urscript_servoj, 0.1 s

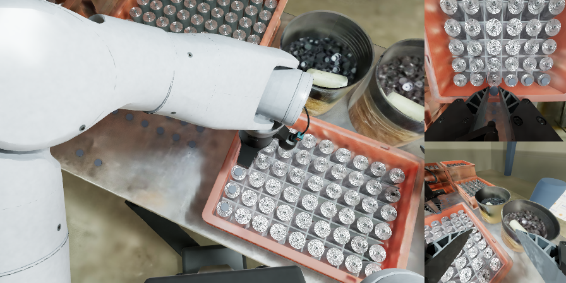R joints 13 57 -8 -127 55 30 49, 251 -413 278, 78 28 -56, 35 -94 1, 78. L joints -34 -97 38 -96 -75 36 -39, 305 -87 150, 0 0 -100, -89 46 0, 17. Camera 102 7 793, 33 -2 -95, -8 -100 0
servoj([0.2352, 1.0009, -0.1412, -2.2147, 0.9564, 0.5320, 0.8621]) # right
rq_move(0) # right
servoj([-0.5918, -1.6965, 0.6666, -1.6787, -1.3084, 0.6303, -0.6875]) # left
rq_move(201) # left

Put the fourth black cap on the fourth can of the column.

servoj([-0.5566, -1.7095, 0.6814, -1.6747, -1.3070, 0.6312, -0.6531]) # left
rq_move(225) # left
